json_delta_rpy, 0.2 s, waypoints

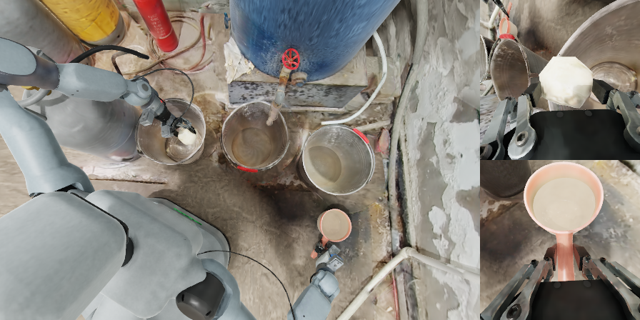R 255 -665 110, 50 -8 -86, -17 -99 0, 31. L 370 166 337, -4 -56 -83, -49 73 -47, 81. Camera 225 -186 1325, 16 9 -98, 49 -87 0

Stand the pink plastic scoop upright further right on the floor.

{"right": {"position": {"x": 0.6, "y": -4.0, "z": -21.6}, "rotation": {"roll": 0.0, "pitch": 0.1, "yaw": 0.0}, "grip": 0.00}, "left": {"position": {"x": 2.4, "y": -98.0, "z": 75.2}, "rotation": {"roll": -2.7, "pitch": 0.1, "yaw": 10.6}, "grip": 0.39}}
